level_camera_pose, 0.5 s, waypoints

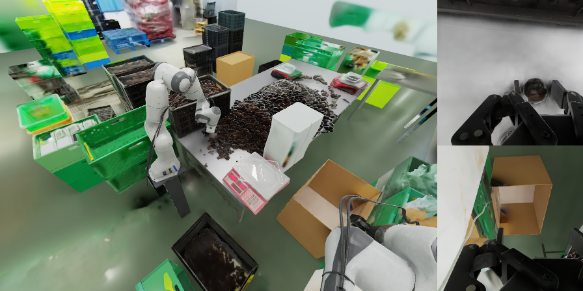R 491 595 138, 37 88 31, -60 -2 80, 87. L -103 981 1030, -25 93 28, 76 1 65, 47. Camera 994, 0 74 67, 100 0 0
R623649285537588531440498580087 L474745507475593528576501565047

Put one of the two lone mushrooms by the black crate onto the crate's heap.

L474748508475593528575500566047
